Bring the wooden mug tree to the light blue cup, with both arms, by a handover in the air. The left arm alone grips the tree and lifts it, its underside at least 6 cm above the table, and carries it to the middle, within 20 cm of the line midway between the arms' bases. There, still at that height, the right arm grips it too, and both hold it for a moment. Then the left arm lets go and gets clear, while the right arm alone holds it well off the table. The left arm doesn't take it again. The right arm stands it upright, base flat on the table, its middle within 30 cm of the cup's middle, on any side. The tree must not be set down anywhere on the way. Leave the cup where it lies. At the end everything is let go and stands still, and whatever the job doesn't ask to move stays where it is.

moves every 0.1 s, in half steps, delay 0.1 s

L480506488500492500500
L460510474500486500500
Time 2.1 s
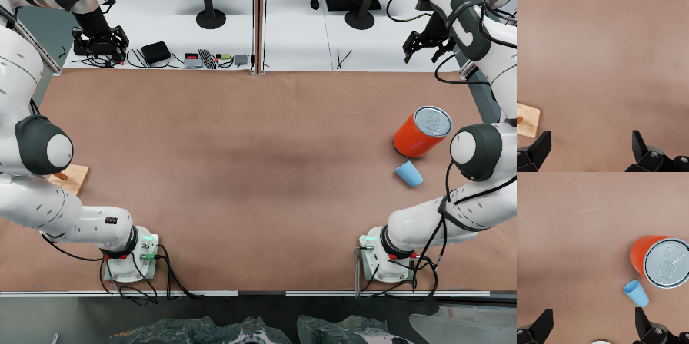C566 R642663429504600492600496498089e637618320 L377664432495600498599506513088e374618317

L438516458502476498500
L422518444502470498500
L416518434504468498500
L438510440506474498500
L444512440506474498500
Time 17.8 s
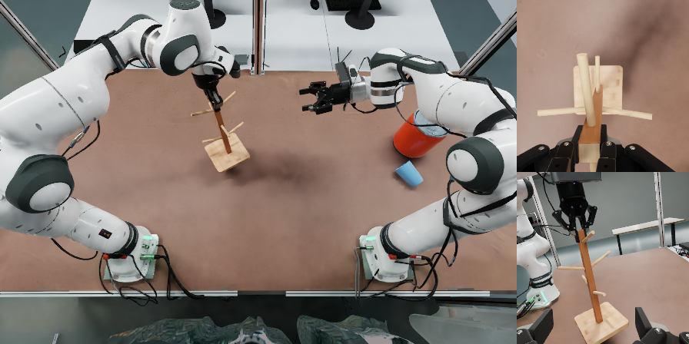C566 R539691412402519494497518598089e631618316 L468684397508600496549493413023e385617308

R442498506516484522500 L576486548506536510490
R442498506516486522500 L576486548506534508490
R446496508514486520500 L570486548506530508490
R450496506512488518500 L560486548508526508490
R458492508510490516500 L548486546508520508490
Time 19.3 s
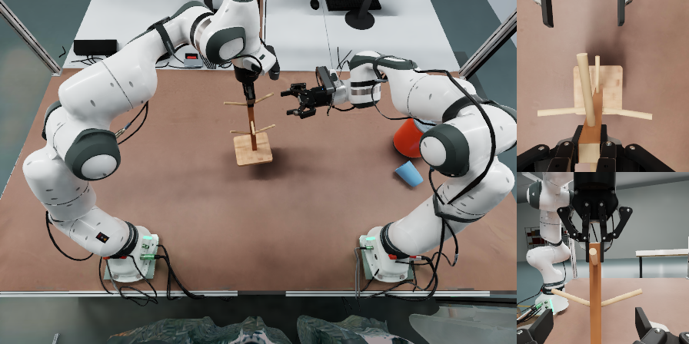C566 R524693409402505480480505598089e623623329 L496684402506600494518493402023e402627330

R484494512 L492486530510494506490
R486494514 L490486528510494506490
R488494514 L488486528508494506490
R488496514 L488486528508494506490
R488496510 L488488524508494506490
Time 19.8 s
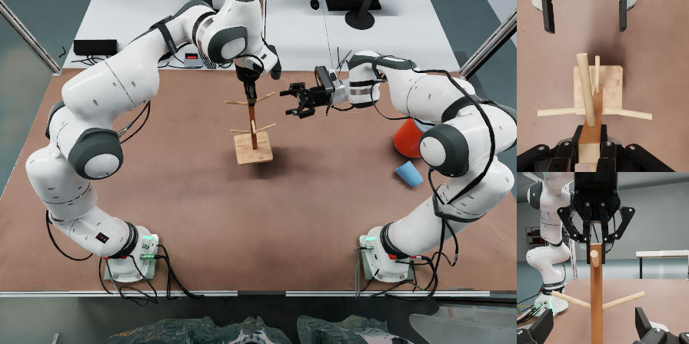C566 R523692410402504480480504598089e623623329 L496684404505600495518494402023e403628331

R490498506 L492492518506496504490
R494500504 L496496510
L498500504
hold
hold
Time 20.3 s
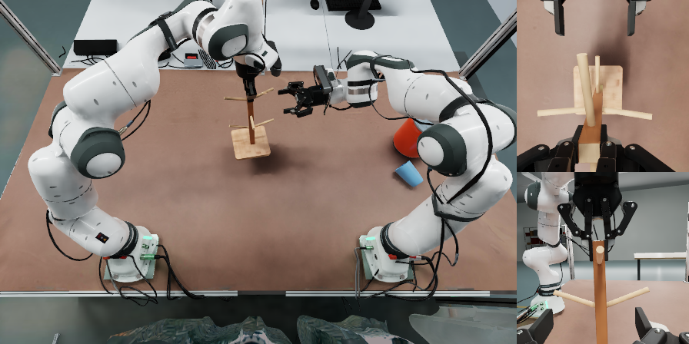C566 R521692411402504481481502598089e622624330 L495682406503600498520498402023e403629331

hold
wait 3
R488498498
R474498496
R444500490
R420502486
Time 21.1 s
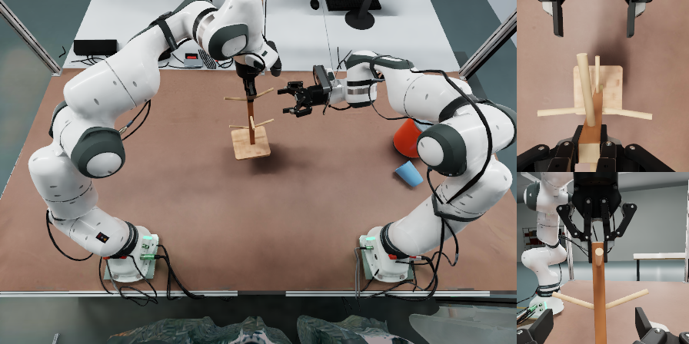C566 R520692411402503481481502598089e622624330 L496682406503600498520497402023e403629332

R402504482
R400506482500496500500
R426506488
R438506494
R448506498
